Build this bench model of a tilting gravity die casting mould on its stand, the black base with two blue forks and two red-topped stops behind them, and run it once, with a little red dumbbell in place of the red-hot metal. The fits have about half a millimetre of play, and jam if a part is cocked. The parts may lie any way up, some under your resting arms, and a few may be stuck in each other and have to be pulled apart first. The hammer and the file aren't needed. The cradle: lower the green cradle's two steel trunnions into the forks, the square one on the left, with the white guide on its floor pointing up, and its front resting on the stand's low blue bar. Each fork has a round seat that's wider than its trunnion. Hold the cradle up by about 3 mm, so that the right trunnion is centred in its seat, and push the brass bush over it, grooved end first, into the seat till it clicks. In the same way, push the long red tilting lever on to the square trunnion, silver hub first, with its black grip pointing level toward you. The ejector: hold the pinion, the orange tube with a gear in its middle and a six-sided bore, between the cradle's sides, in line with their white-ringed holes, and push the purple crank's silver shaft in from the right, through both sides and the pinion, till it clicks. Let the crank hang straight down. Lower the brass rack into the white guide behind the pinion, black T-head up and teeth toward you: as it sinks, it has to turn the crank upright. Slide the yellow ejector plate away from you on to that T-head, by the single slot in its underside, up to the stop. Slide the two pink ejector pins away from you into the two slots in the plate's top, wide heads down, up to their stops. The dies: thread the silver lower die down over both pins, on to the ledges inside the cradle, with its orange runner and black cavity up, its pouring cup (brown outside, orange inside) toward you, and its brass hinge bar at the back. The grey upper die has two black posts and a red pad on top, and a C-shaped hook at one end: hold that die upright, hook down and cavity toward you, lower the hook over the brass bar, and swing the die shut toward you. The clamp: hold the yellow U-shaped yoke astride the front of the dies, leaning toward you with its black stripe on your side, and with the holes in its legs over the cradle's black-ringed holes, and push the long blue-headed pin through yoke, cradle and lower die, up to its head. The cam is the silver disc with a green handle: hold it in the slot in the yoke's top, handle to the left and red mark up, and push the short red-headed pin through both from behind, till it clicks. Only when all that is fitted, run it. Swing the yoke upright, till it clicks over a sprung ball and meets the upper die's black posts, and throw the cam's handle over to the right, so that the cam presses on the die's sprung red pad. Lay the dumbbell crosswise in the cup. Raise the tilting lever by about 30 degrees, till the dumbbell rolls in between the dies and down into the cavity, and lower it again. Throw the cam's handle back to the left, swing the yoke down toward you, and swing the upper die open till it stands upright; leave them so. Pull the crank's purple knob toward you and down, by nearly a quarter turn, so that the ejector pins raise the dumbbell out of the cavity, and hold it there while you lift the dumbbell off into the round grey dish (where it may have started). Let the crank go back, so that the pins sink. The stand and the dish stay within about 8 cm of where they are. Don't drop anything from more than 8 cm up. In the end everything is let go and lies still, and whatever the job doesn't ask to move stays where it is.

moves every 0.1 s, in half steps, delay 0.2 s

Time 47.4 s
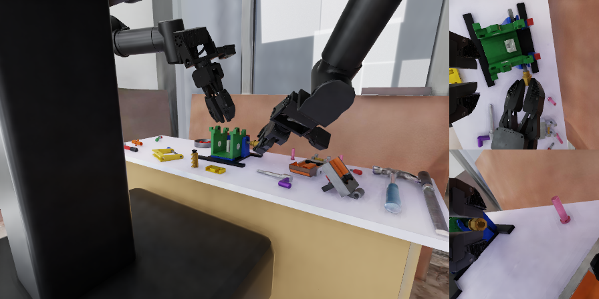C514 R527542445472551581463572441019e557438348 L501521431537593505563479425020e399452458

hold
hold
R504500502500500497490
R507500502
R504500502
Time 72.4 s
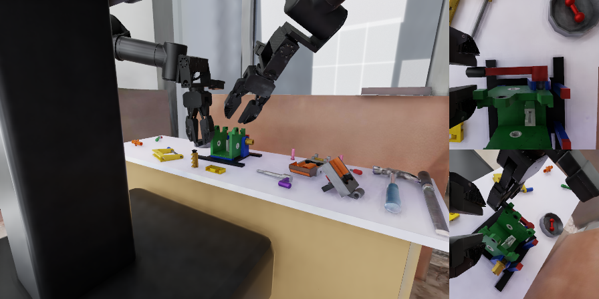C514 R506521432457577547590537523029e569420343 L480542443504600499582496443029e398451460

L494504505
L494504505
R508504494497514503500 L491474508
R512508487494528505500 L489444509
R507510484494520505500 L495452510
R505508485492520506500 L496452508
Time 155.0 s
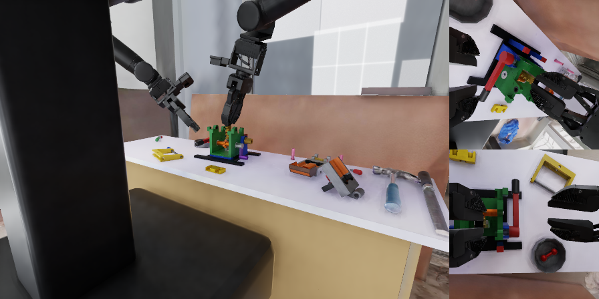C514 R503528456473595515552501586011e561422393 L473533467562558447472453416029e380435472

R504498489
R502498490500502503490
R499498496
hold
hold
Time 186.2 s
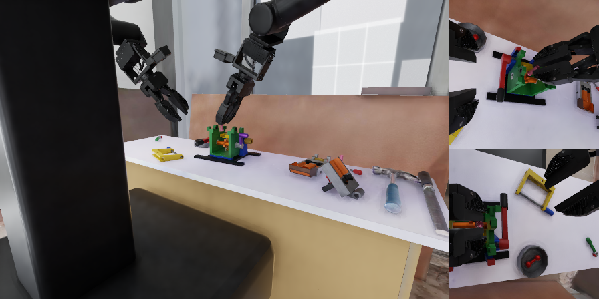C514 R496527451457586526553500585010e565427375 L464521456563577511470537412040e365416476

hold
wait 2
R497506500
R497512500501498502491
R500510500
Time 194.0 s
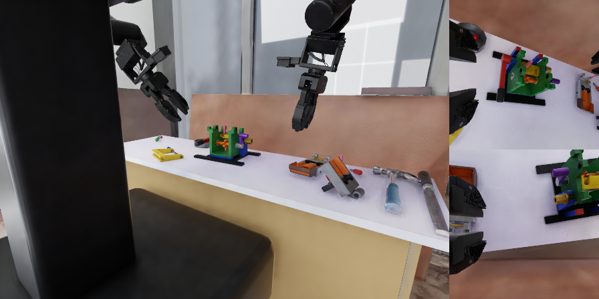C514 R561530434484598512566502575023e574414361 L464521456563577511470537412040e365416476

R544512478493504495500
R557514478492504491500
R565516474491506489500
R540512482495504494500
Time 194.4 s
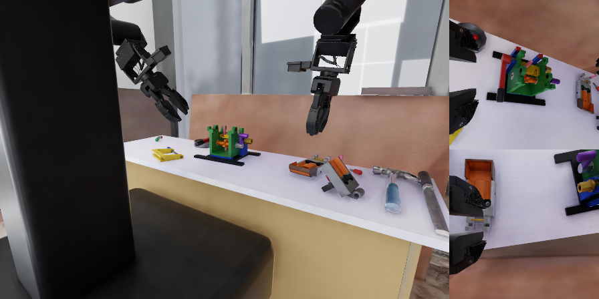C514 R572532429489599508568502573023e574414361 L464521456563577511470537412040e365416476

R534510484496504495500
R532510486496504495500
R531510484496504495500
R524508488497502497500
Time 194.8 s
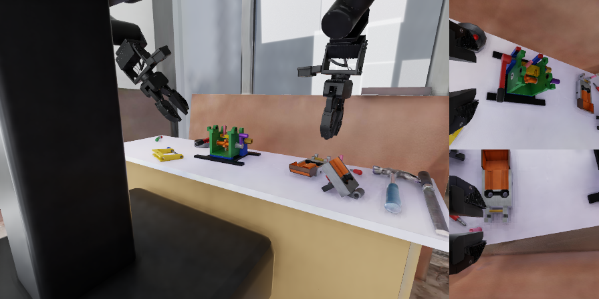C514 R581534426494600505571501571023e574414361 L464521456563577511470537412040e365416476

R518506490496502498500
R513506491
R513504494497500497500
R513504491
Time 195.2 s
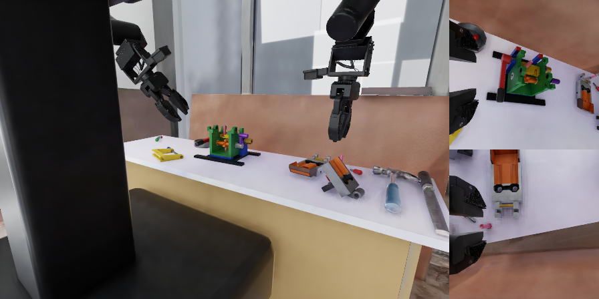C514 R586535424496600503572501569023e574415362 L464521456563577511470537412040e365416476

R509506492497502497500
R512506492
R508504494
R505504493
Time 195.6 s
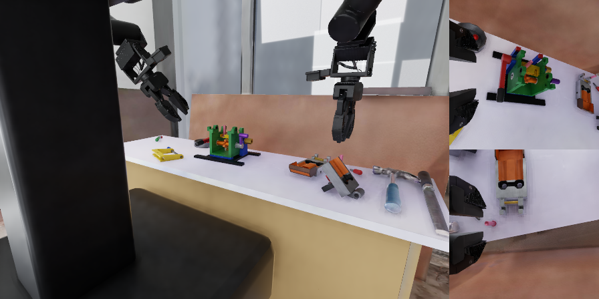C514 R589536423498600502573500569023e574415363 L464521456563577511470537412040e365416476

R500502494
R499502493
R498502494
R499502496
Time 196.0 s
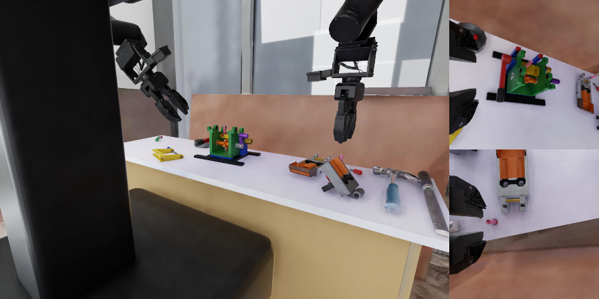C514 R590536423499600502573500569023e574415363 L464521456563577511470537412040e365416476

R500502494
R500502494
R500502494
R499508493
R499514493
R498518494
R496518495
R498516494
R499516493497502500500
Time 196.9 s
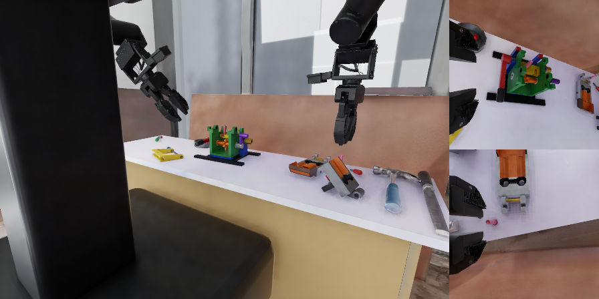C514 R590538423499600501573500569023e573416363 L464521456563577511470537412040e365416476

R498518494
R498518494
R498518491
R496518493
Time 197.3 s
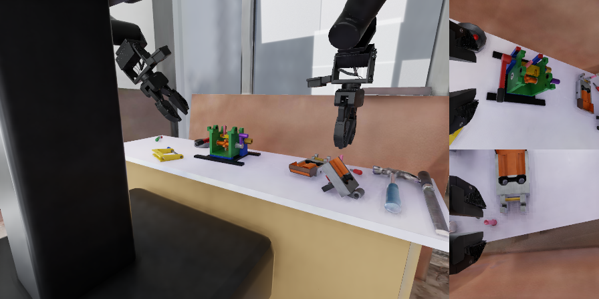C514 R590541422499600501573500568023e572417365 L464521456563577511470537412040e365416476

R496512495
R497512497
R497514497
R495518497
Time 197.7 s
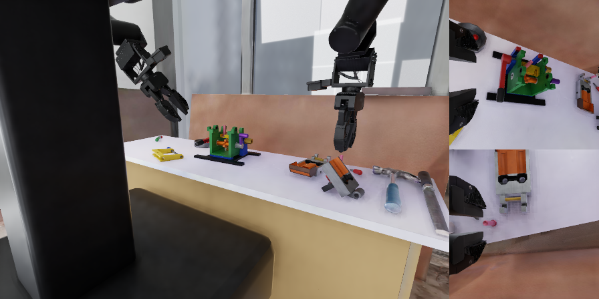C514 R590543422499600500573500568023e572419365 L464521456563577511470537412040e365416476

R495518497
R496518495
R497516497
R497516497
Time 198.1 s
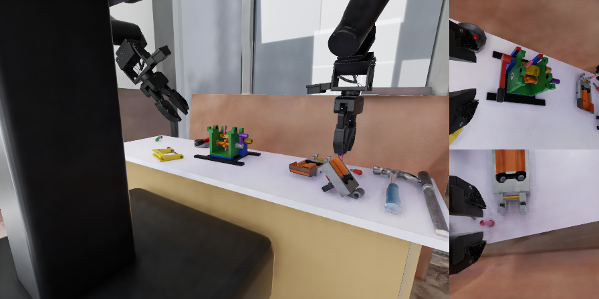C514 R590546422499600500573500568023e571420366 L464521456563577511470537412040e365416476

R496516498
R497518497
R497518497
R496512495
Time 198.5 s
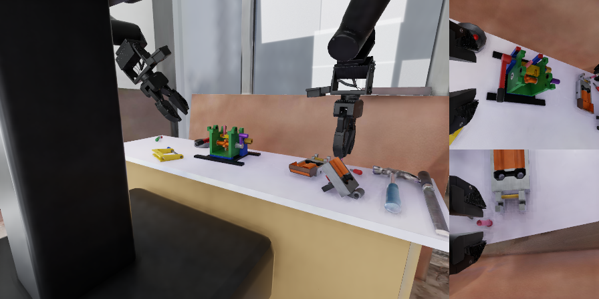C514 R590548422499600500573500568023e570422368 L464521456563577511470537412040e365416476

R497506497
R497504497
R496504498
R496504498
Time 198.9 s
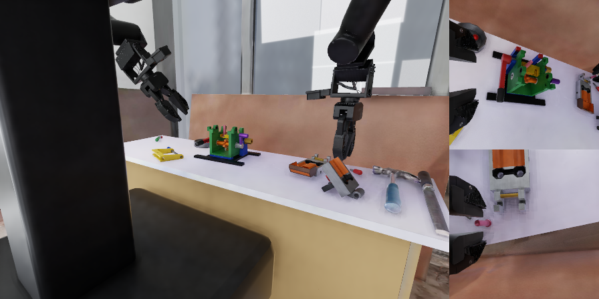C514 R590550422499600500573500568023e569423368 L464521456563577511470537412040e365416476

R496502498
R497502497
R497502497
R497502497
R497502497
R497502497500500500477
R497502497500500500477
R500502497500500500485
R500502497500500500491
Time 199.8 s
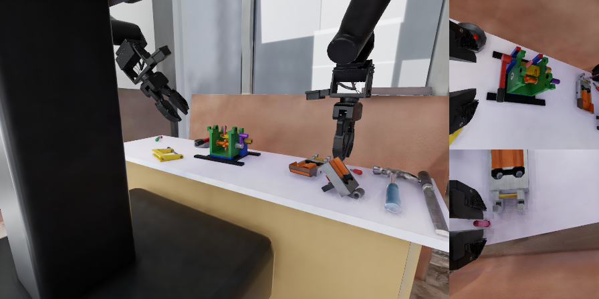C514 R590550422499600501573500568013e569423368 L464521456563577511470537412040e365416476

R500502497500500500491
R500502497500500500491
R500456497
R500412497
R502432509
R495478512
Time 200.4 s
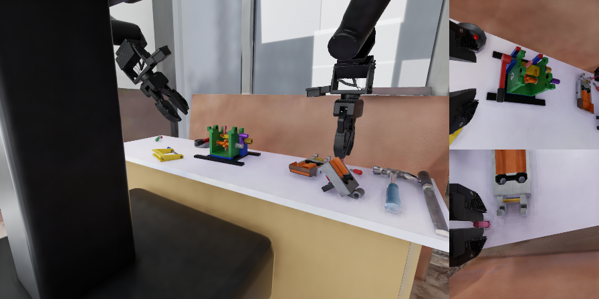C514 R590545420499600500573501568010e571421366 L464521456563577511470537412040e365416476

R496498501
hold
hold
hold
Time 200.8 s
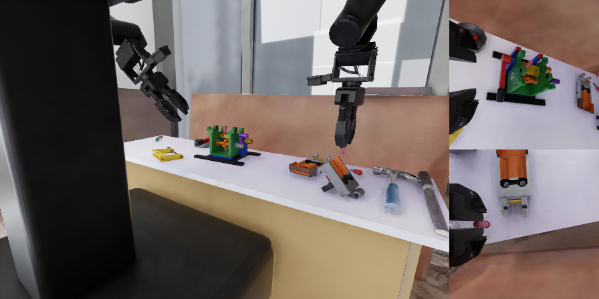C514 R590539422499600501573500568010e573416363 L464521456563577511470537412040e366416476

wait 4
R501470502 L509512492502500490500
R500440500 L517524486503500479500
R502428506 L512534477503502479500
R498428507 L510534478503502479500
R499426508 L516532479502502477500
R499426508 L514532480503500479500
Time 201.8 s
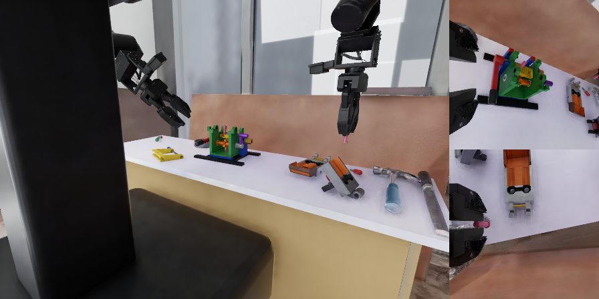C514 R590528420499600500573501568010e575410359 L468525455574566513476544413040e367420475

R491428511 L505520485501500489500
R483428511 L499510490
R480432514
R465446517502496499490
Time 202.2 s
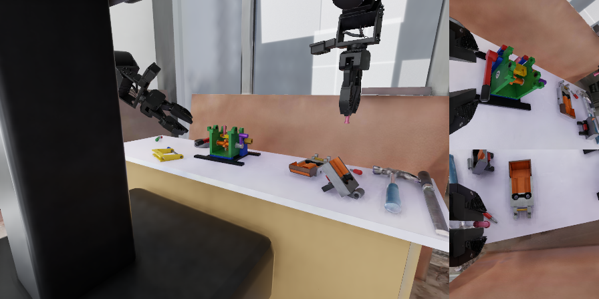C514 R589514421499600500573501568010e577404354 L470530452581557514481548414040e370427473

R447456521502494499491
R440462522501492502491
R435474526501492502490e499514514
R430486526500492500491e497522521
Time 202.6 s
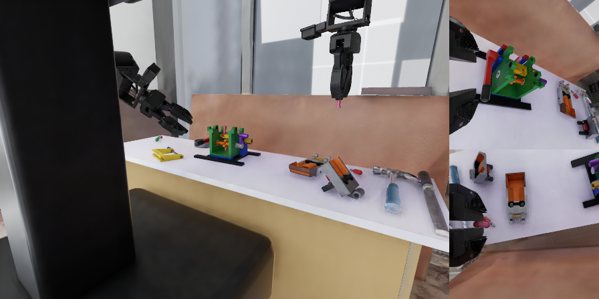C514 R581503423499600500572501569010e578401354 L470530452581557514481547414040e370427473

R423496521501492502491
R427498520501492502491
R427500522501492502490
R427500522501492502491
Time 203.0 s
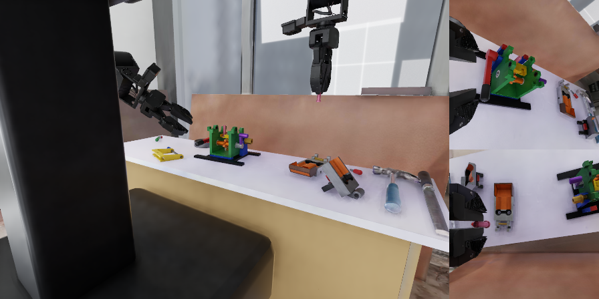C514 R568500427500600500569500573010e577404358 L470530452581557514481547414040e370427473

R429500521500494500491
R427500522500494500490
R426500521501492502491
R427500520501492502491
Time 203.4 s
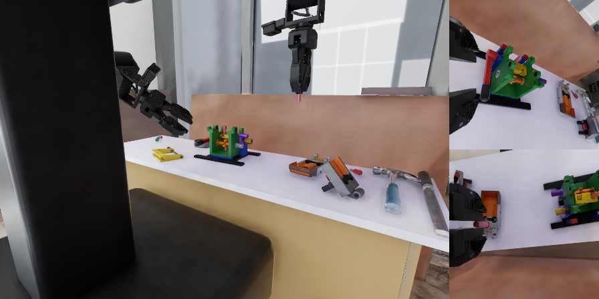C514 R554500431500600500565500576010e576408366 L470530452581557514481547414040e370427473

R427502520501492502491
R427500522501492502491
R429500521500494500491
R426500521500494500491
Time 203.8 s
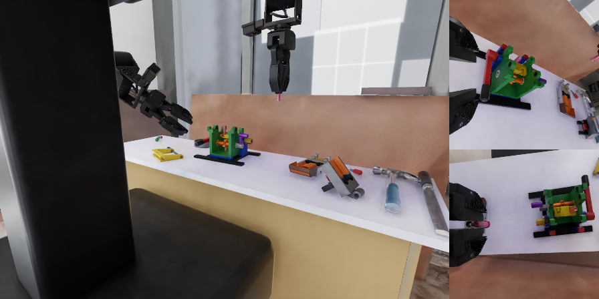C514 R540500435499600500561500579010e573412376 L470530452581557514481547414040e370427473

R441494532505494496491e481458589
R433494536505494496491e472472587
R429498534503494497491e464488581
R437502530502494499491
